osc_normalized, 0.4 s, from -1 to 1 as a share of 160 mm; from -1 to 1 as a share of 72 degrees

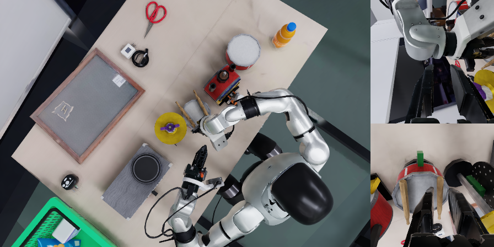R 291 55 134, 18 19 -97, 8 98 20, 20. L 231 104 287, 47 -85 -25, -5 26 -96, 20. Camera 257 149 1194, 7 -6 -100, -66 -75 0

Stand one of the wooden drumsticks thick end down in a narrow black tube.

[0.002, 0.001, -0.012, 0.000, 0.000, 0.000, 0.50, 0.000, 0.000, 0.000, 0.000, 0.000, 0.000, 0.49]
